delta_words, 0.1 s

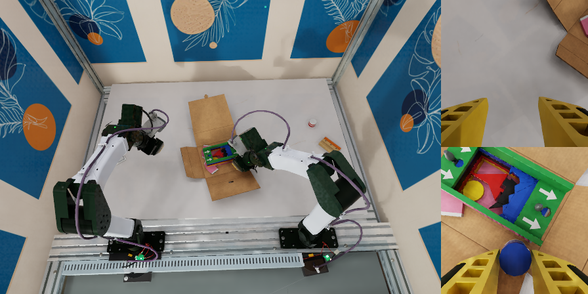R 62 910 468, -36 86 36, 70 0 71, 30. L -277 821 504, 11 89 45, 82 17 -55, 52. Camera 956, -2 86 50, 100 2 0

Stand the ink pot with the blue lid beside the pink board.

R right 1 down 15 near 5 tipaway 0 close 11 L right 0 tipaway 0 close 1
